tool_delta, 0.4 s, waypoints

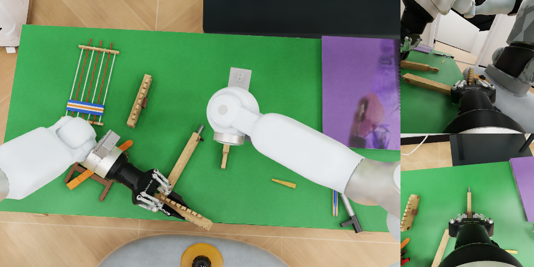R 75 1189 364, 4 96 26, 99 1 -17, 14. L -38 1162 131, 82 23 -53, -43 -36 -83, 25. Camera 1461, 0 97 26, 100 0 0

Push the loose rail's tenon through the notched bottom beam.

R500500500500500500486 L510452490524491492475
